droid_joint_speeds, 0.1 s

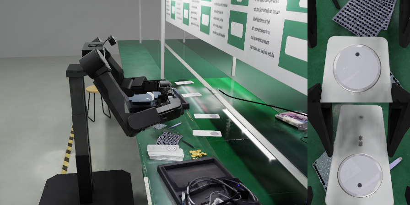R joints -33 27 31 -79 -53 68 55, 414 -79 119, 0 79 -61, 100 1 0, 99. L joints 35 -16 -38 81 49 -55 -65, 416 -17 113, 0 -70 -71, -100 0 1, 74. Camera 88 -1758 806, 13 93 -34, 99 -14 0

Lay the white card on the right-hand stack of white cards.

[0.01, -0.06, -0.01, 0.02, 0.08, -0.01, -0.03, 0.01, 0.00, 0.00, 0.00, 0.00, 0.00, 0.00, 0.00, 0.33]
